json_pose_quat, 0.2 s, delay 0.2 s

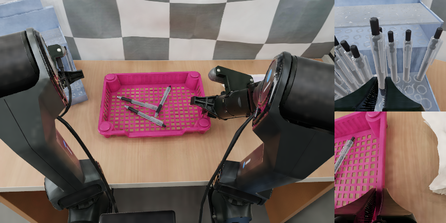R 239 -132 43, 50 34 -80, 4 -93 -37, 7. L 318 301 98, 79 36 -49, 40 -92 -3, 9. Camera -192 1 581, 62 -3 -78, -2 -100 2
{"right": {"position": [0.239, -0.132, 0.043], "rotation": [0.187, -0.948, 0.032, -0.257], "gripper": 0.007}, "left": {"position": [0.318, 0.301, 0.098], "rotation": [0.115, -0.846, -0.170, -0.492], "gripper": 0.009}}

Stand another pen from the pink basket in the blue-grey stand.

{"right": {"position": [0.236, -0.131, 0.041], "rotation": [0.190, -0.949, 0.033, -0.248], "gripper": 0.001}, "left": {"position": [0.318, 0.301, 0.083], "rotation": [0.097, -0.843, -0.174, -0.500], "gripper": 0.003}}
